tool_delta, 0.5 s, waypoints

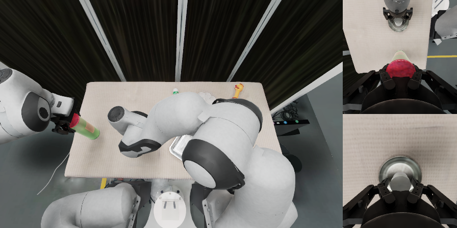R -212 857 229, 0 100 0, -6 0 -100, 72. L -430 631 230, 0 100 0, -5 0 -100, 66. Camera 882, 0 92 40, 100 0 0

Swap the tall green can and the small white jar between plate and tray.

R513495402500500500501 L500500500500500500460
